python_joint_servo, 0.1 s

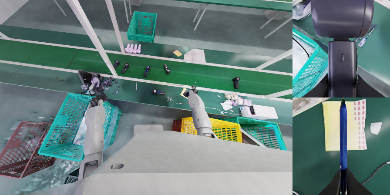R joints 2 -17 -2 76 -56 -43 -40, 506 -424 114, 30 -21 -93, -57 -82 0, 8. L joints -20 15 15 -103 36 49 -20, 437 468 237, 54 23 -81, 40 -91 1, 31. Torso joints -30. Base. Camera 162 58 998, 33 -1 -94, 0 -100 1
right.servo_j([0.035, -0.289, -0.027, 1.321, -0.969, -0.753, -0.700])
right.gripper.move(0.008)
left.servo_j([-0.349, 0.270, 0.261, -1.792, 0.628, 0.850, -0.351])
left.gripper.move(0.031)
torso.move(-0.030)
base.move(0.000, 0.000, 0.000)

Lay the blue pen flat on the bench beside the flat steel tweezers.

right.gripper.move(0.000)
left.gripper.move(0.000)
base.move(0.003, 0.009, 0.000)
